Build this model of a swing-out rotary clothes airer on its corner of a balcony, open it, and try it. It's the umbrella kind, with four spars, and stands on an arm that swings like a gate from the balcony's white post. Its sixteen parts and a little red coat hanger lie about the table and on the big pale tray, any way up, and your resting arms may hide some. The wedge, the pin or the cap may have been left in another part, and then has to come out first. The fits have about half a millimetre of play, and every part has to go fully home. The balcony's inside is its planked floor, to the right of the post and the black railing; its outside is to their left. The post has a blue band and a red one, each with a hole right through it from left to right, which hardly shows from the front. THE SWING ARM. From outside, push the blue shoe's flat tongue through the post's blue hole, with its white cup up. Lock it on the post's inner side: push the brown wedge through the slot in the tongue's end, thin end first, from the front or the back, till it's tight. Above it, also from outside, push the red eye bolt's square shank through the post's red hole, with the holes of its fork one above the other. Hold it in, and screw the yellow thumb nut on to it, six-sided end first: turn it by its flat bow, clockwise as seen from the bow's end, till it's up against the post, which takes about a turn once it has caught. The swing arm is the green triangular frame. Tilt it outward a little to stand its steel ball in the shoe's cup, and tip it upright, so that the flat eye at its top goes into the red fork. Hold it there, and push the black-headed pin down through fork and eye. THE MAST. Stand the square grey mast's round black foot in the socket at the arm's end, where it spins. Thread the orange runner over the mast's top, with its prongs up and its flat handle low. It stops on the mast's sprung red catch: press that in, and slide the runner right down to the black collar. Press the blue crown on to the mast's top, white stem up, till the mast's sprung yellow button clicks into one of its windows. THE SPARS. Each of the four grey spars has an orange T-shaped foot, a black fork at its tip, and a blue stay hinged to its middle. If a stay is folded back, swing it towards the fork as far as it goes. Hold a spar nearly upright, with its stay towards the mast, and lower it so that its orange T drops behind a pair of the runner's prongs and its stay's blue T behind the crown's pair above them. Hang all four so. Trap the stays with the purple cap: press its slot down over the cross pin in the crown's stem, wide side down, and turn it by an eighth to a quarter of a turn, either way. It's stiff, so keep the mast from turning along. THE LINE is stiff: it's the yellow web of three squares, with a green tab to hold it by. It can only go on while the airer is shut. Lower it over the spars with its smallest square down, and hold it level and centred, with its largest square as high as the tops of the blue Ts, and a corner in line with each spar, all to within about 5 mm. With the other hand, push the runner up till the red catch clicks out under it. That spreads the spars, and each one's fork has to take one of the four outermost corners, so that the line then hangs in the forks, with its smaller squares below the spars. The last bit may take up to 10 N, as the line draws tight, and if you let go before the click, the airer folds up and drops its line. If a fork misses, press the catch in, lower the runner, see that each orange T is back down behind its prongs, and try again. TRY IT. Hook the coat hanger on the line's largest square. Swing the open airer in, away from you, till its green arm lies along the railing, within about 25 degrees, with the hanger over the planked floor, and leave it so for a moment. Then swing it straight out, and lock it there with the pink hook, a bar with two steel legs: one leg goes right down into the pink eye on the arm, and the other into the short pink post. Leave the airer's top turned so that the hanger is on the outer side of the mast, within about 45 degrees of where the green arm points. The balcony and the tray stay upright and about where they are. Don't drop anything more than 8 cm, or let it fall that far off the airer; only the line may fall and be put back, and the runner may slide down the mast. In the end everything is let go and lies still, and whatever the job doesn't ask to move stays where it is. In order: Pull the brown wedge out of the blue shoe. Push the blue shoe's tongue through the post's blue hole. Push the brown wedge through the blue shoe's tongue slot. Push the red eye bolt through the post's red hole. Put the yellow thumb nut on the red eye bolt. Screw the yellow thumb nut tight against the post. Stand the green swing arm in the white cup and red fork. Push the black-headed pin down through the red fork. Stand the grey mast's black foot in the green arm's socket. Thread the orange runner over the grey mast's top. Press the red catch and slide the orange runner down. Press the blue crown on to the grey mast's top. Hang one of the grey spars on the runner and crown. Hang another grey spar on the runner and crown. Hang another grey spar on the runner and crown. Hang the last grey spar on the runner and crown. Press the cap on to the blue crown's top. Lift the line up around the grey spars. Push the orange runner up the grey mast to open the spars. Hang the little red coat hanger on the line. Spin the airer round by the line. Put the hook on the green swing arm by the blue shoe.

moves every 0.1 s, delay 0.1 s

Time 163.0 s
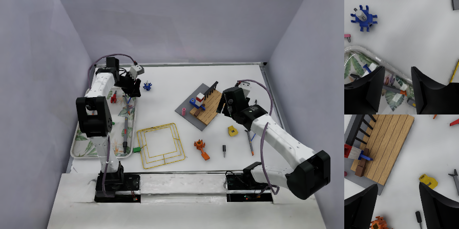C560 R569700375510565575598509480069 L454717411557573537563490423043

R490492490515468501505 L447505511504467508505
R487492493516470500508 L447511511504467508500
R485494494515472499505 L447515512504467507500
R483496496514475499507 L447519511505467507500
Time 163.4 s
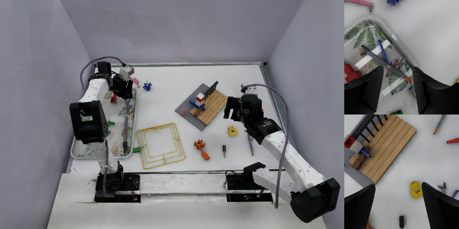C560 R574697372497554584600506500077 L441719410541576550582493444047

R483497497513477499500 L447520509505467507500
R481499498509481501500 L459512511506475506500
R481501499507483502500 L462506512508476506500
R480503500506484502500 L464503511509478506500
